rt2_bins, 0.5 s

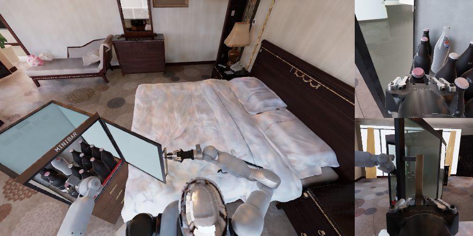R 389 151 419, -2 99 -14, 100 2 0, 17. L 227 772 314, 18 81 -56, 98 -22 0, 31. Camera -68 73 1261, 70 0 -72, 1 -100 1

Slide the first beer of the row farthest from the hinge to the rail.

0 128 128 128 128 128 128 255 128 128 128 128 128 128 255
